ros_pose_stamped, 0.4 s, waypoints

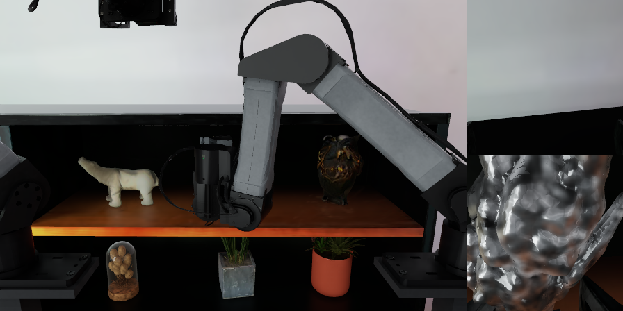R 312 23 284, 99 -12 0, -12 -99 5, 53. L 307 173 608, 97 -13 -22, -13 -99 2, 98. Camera -415 5 494, 98 0 -22, 0 -100 0
right_pose: {position: {x: 0.3124, y: 0.0233, z: 0.2841}, orientation: {x: 0.706, y: -0.025, z: 0.705, w: 0.061}}
right_gripper: {position: 0.0530}
left_pose: {position: {x: 0.3074, y: 0.1734, z: 0.6082}, orientation: {x: 0.779, y: -0.047, z: 0.623, w: 0.049}}
left_gripper: {position: 0.0977}

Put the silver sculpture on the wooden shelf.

right_pose: {position: {x: 0.3126, y: 0.0236, z: 0.2840}, orientation: {x: 0.705, y: -0.026, z: 0.706, w: 0.060}}
right_gripper: {position: 0.0922}
left_pose: {position: {x: 0.3074, y: 0.1733, z: 0.6085}, orientation: {x: 0.779, y: -0.047, z: 0.623, w: 0.049}}
left_gripper: {position: 0.0980}
